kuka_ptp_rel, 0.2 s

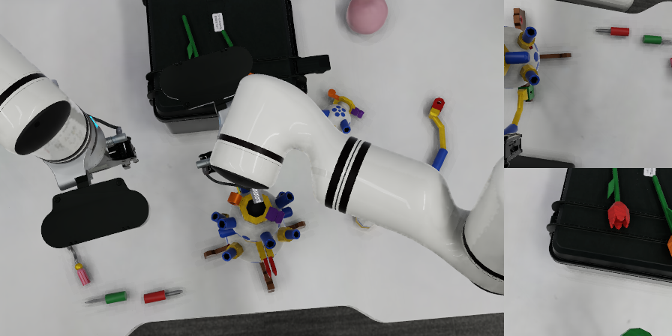R joints 83 116 -130 -48 56 72 50, 400 40 171, 25 7 -97, 27 -96 0, 43. L joints -54 -93 106 85 -51 -104 -239, 377 197 233, 12 2 -99, -25 97 -1, 43. Camera 160 27 977, 27 -1 -96, -5 -100 0

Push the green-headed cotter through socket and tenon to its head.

R: PTP_REL {A1 0.10, A2 -0.81, A3 0.13, A4 -1.77, A5 0.14, A6 1.11, A7 0.64}
R: GRIP(43.7)
L: GRIP(43.9)
